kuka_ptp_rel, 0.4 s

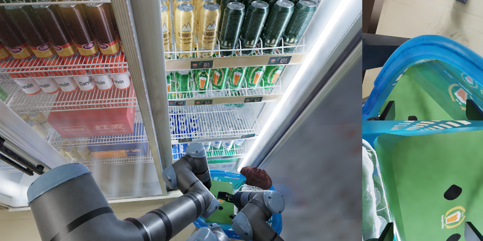R joints 39 -105 157 -137 -66 142, 314 -220 -78, 25 32 -91, 22 90 38, 87. L joints 40 -76 122 -128 -117 192, 290 -119 -40, -42 -20 -88, 77 44 -47, 87. Camera 73 2 890, 60 0 -80, -1 -100 0

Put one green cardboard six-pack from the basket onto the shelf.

R: PTP_REL {A1 0.91, A2 0.85, A3 -0.26, A4 -1.43, A5 -0.29, A6 4.24}
R: GRIP(87.5)
L: PTP_REL {A1 -0.39, A2 1.38, A3 0.38, A4 -1.95, A5 -0.05, A6 -0.43}
